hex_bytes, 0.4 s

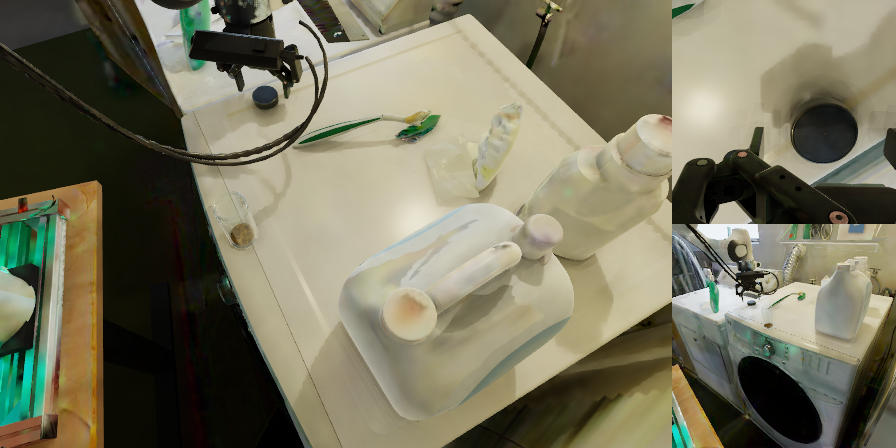R -136 519 547, 0 100 0, -98 0 21, 88. Camera 542, 0 89 45, 100 0 0

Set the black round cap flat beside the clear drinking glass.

8077FB833800800800000
